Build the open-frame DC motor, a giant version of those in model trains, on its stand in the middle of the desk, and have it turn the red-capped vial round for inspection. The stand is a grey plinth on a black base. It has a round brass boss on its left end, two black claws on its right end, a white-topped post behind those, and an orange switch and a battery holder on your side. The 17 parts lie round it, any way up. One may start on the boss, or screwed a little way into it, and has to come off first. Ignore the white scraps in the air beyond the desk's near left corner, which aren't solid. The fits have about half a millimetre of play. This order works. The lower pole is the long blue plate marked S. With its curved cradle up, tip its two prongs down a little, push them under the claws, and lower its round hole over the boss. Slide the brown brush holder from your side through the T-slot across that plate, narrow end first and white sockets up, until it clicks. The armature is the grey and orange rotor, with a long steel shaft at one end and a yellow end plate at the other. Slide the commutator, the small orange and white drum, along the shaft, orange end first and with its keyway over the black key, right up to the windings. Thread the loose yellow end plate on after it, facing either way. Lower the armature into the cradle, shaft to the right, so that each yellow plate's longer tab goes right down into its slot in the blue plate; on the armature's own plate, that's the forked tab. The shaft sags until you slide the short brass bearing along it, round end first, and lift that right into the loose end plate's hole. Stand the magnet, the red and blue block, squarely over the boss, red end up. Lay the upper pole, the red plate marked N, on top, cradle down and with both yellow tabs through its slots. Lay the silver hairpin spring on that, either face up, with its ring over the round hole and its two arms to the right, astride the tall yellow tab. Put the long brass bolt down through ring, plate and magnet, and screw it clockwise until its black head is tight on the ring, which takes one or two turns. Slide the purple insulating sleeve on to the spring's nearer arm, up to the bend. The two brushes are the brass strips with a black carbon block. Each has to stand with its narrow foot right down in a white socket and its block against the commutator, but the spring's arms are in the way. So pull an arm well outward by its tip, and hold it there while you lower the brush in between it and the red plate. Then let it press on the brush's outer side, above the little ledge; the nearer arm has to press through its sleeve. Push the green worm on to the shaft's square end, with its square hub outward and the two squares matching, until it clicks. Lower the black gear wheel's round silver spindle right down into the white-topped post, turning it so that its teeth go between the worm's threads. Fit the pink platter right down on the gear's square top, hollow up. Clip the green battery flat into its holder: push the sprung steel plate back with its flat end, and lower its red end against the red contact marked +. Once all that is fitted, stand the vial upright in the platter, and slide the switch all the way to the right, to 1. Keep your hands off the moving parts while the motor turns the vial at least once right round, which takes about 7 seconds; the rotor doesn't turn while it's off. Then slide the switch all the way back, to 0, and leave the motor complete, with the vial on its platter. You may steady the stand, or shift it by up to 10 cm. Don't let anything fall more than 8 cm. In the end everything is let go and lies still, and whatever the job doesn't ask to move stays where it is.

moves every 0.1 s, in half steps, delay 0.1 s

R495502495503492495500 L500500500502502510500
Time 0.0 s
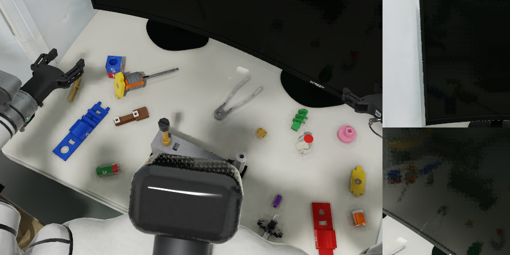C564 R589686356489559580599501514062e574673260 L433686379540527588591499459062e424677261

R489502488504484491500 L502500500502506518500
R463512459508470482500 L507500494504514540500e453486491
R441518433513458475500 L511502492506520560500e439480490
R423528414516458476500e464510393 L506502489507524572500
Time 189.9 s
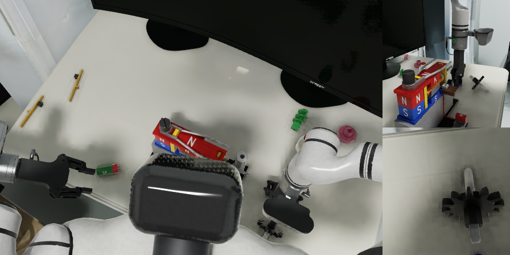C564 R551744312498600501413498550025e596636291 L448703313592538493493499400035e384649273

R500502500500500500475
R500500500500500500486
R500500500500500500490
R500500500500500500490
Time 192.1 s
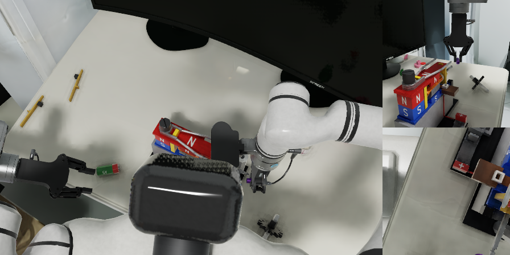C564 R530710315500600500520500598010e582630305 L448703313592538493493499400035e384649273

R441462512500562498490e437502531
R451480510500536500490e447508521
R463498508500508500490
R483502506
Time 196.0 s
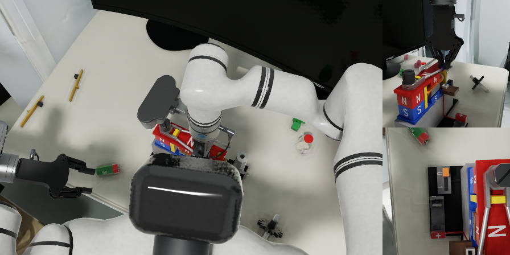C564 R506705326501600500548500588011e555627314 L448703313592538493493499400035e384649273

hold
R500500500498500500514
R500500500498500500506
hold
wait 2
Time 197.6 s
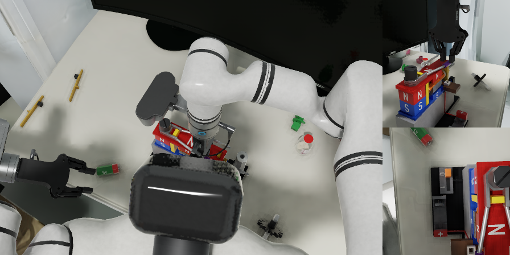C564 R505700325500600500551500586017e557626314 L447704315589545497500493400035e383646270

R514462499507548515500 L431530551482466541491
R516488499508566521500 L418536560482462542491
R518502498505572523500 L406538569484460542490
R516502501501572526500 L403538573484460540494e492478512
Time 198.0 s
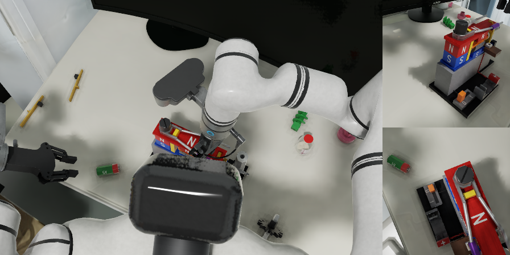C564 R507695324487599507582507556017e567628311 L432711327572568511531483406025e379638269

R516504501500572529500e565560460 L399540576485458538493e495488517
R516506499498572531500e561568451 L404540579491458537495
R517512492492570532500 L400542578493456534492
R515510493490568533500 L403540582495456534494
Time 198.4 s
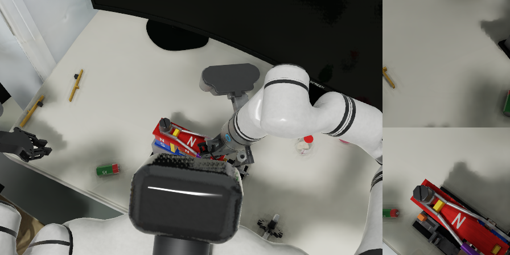C564 R509696323471595515596528508017e580639302 L412720343547585523563486424017e378635273

R516510497487568533500 L403542582498456531495
R514510497485566536500 L405542585502456530500e511514543
R515510495481566539500 L417548572501462526500
R513510493479566539500 L438550564502472520500
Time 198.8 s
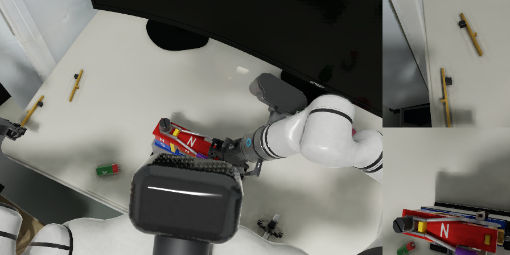C564 R512697322456587523577549460017e588652286 L392730358518593533586501449013e379635280

R513510493476564540500e507570386 L466538544502486510500
R511508494474560542500e494566381 L491528526
R511508492471560545500 L500516508
R509508492469558545500 L502506502
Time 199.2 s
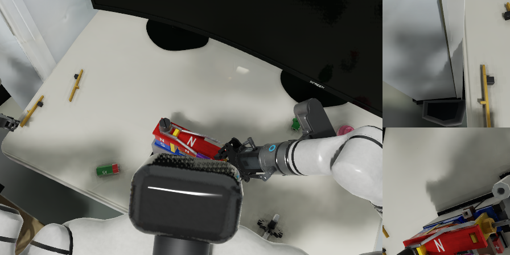C564 R514699321443577530535555424017e589663264 L387736364512593534589505454013e382639286

R509508492467556546495
R509506494465554548500
R507504494462550551500
R507502494460548551500
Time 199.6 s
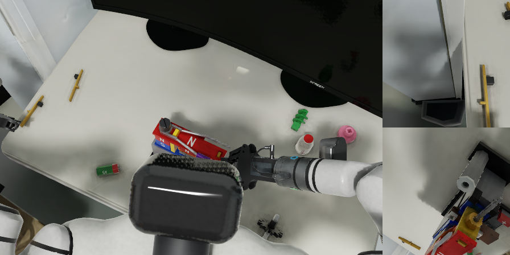C564 R516700320432564536486536408012e583669245 L387736364512593534589505454013e382640286

R505500497463542547500
R504500497464538544500
R502500500474526532500
R500500500484516520500
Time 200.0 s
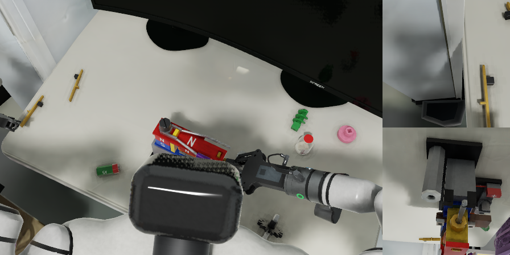C564 R517700319424552540456505411012e577670236 L387736364512593534589505454013e382640286

R500498502492508510500
hold
hold
hold
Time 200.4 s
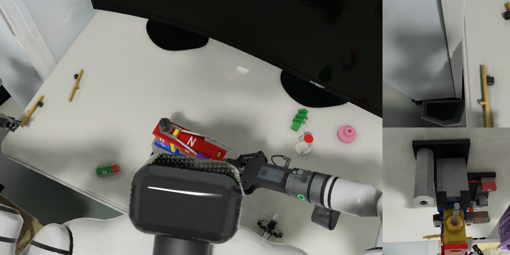C564 R517700320424550541452500412012e576671234 L387736364512593534589505454013e383640287

hold
L503512505
L504524509500498498500
L508522509
L508518507
L506516507
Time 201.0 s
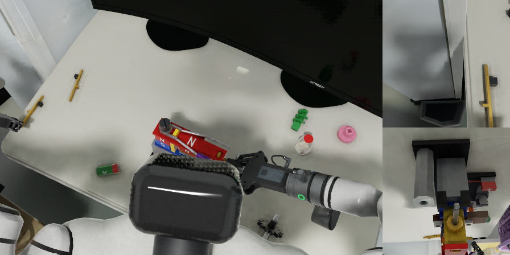C564 R517700320424550541452500412012e576671234 L387740366513593534589504455013e385642289

L503516505
L503514505
L503512505
L505514505
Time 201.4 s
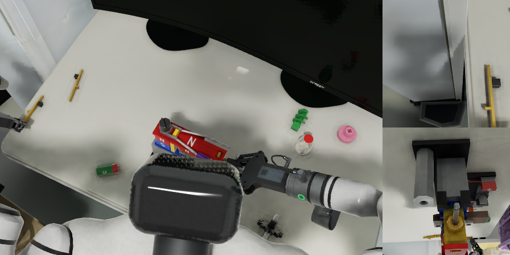C564 R517700320424550541452500412012e576671234 L388743367513593534589504455013e386644290

L505510505
L504504501
hold
hold
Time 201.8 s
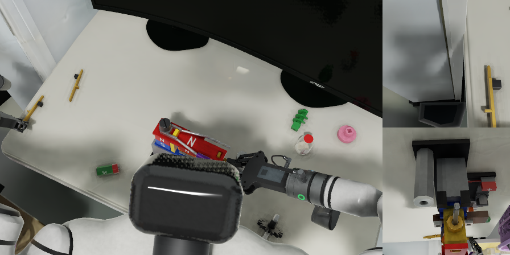C564 R517700320424550541452500412012e576671234 L388744367513593534589504455013e387645291

hold
L498500500498500500487
L498500500498500500487
L500500500500500500495
hold
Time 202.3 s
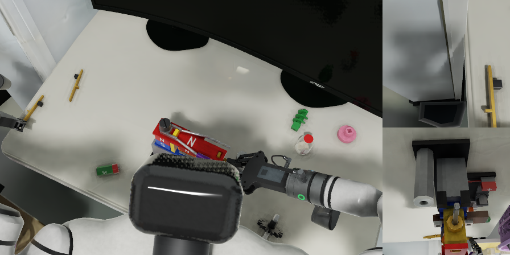C564 R517700320424550541452500412012e576671234 L388744368513593534589504455004e387645292

hold
hold
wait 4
L500484500
L500468500
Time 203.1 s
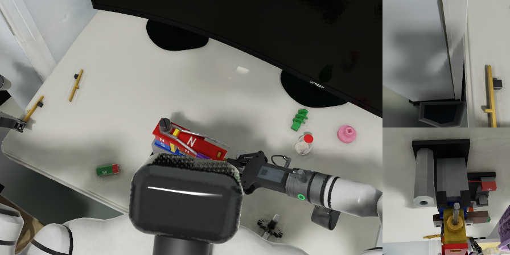C564 R517700320424550541452500412012e576671234 L389743367513593534589504455004e386643291

L513440493
L526422486
L550410475489490488496
L564406466478478474496
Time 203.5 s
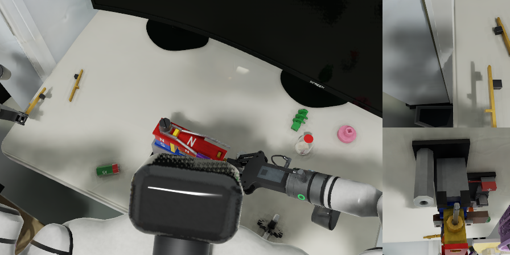C564 R517700320424550541452500412012e576671234 L396729365516594531591498459004e382636289

L583402468475474466496
L591406467473472467496
L597412464469472468496
L601414463467472468496
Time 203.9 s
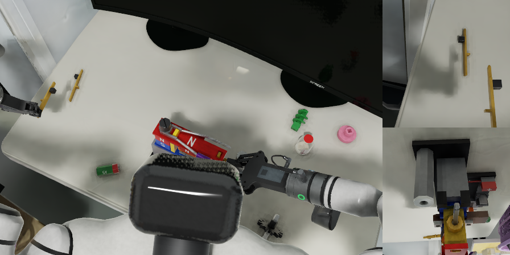C564 R517700320424550541452500412012e576671234 L415711357534592517594468485004e380628291

L605418464465472468496
L606422462463472471496e512496528
L608426461459472472496e517504533
L613434456455474472496
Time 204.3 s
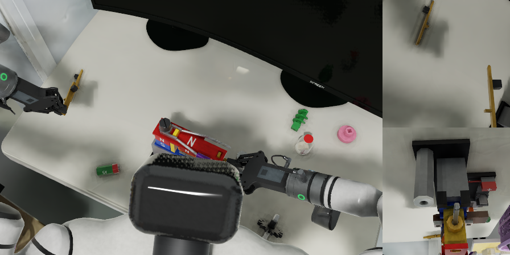C564 R517700320424550541452500412012e576671234 L436694349551586502584449518004e383625297

L616436458452476473497
L618438457450476476496
L621442454448476476496
L623446452446478478496
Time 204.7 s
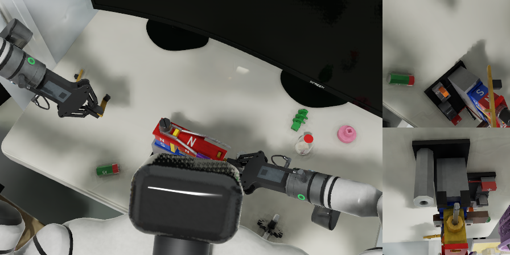C564 R517700320424550541452500412012e576671234 L460682341567573485567449554004e388627305

L625454452441482482496e545542542
L627458453439484482496e554554542
L630470448435486483496
L628478449434488485496
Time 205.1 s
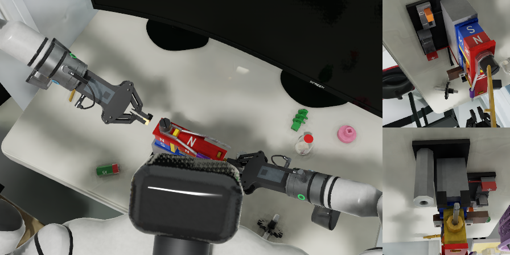C564 R517700320424550541452500412012e576671234 L485674331578553467552475582004e398635312

L619496455443492489496
L608512459453494491496
L570522473474498495496
L538526484493502495496e530536496
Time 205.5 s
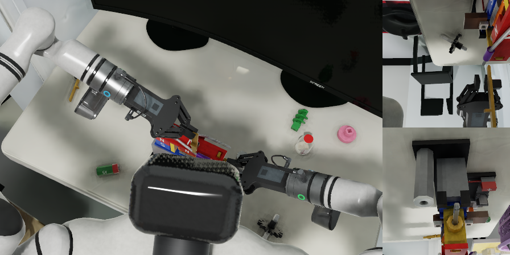C564 R517700320424550541452500412012e576671234 L505676324582536456547501588004e408644316

L513516495e513522495
L505506493
hold
hold
